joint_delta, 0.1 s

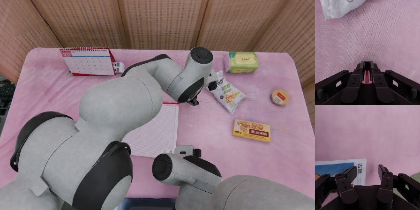R joints 16 4 11 -163 -48 143 27, 269 -181 26, 0 -49 -87, -1 -87 49, 45. L joints -19 46 -15 -90 14 135 -17, 594 -128 40, 1 -3 -100, -92 -38 1, 10. Camera 230 -8 850, 37 2 -93, 7 -100 0

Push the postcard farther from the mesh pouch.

R525523527514543495526501 L458588515651497431467490
